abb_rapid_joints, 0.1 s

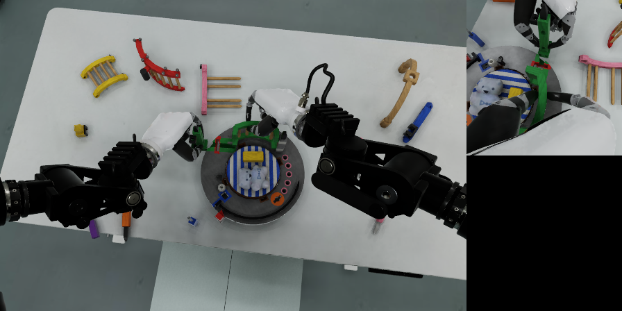R joints 90 -19 -11 82 -46 0 -25, 462 2 88, -17 62 -77, 97 24 -2, 8, tips -25 139 199, -32 167 213, -39 127 163, -60 130 156, -82 134 150. L joints -72 32 17 -93 54 29 29, 437 102 26, 1 -66 -75, 100 3 -1, 15, tips 28 118 189, 30 170 199, 37 127 148, 58 132 142, 80 136 135. Camera 184 -1 773, 29 4 -96, 9 -100 -1
T_ROB_R: MoveAbsJ [90.2,-19.1,-11.5,81.8,-45.6,0.2,-25.0], vmax, fine, tool0;
T_ROB_R: g_MoveTo 8.3;
T_ROB_R: Set_thumb [-25.1,139.0,198.6];
T_ROB_R: Set_index [-32.5,167.3,213.2];
T_ROB_R: Set_middle [-39.0,127.4,163.1];
T_ROB_R: Set_ring [-60.3,130.3,156.1];
T_ROB_R: Set_little [-81.6,133.8,150.3];
T_ROB_L: MoveAbsJ [-71.5,31.9,16.9,-92.6,53.7,28.8,29.0], vmax, fine, tool0;
T_ROB_L: g_MoveTo 14.9;
T_ROB_L: Set_thumb [28.3,117.8,188.9];
T_ROB_L: Set_index [30.4,170.4,199.1];
T_ROB_L: Set_middle [36.9,127.0,148.2];
T_ROB_L: Set_ring [58.4,132.0,141.5];
T_ROB_L: Set_little [79.5,136.0,134.9];

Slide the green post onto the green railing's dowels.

T_ROB_R: g_MoveTo 0.0;
T_ROB_R: Set_index [-32.5,167.0,213.2];
T_ROB_R: Set_middle [-38.9,127.4,163.0];
T_ROB_L: MoveAbsJ [-71.7,31.0,16.8,-92.5,53.7,29.2,29.8], vmax, fine, tool0;
T_ROB_L: g_MoveTo 0.0;
T_ROB_L: Set_thumb [28.3,117.4,189.0];
T_ROB_L: Set_index [30.4,170.3,199.1];
T_ROB_L: Set_middle [36.9,127.0,148.1];
